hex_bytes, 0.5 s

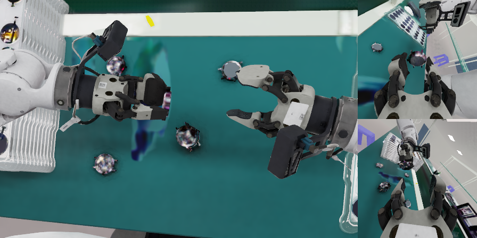R -25 609 140, -96 -3 28, 24 -62 75, 65. L -155 652 139, 95 28 -13, 9 -65 -75, 42. Camera 859, -18 97 16, 98 19 0

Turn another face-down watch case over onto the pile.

84C78A8FC9508C074174A9198E48BD6E39B278DFFF
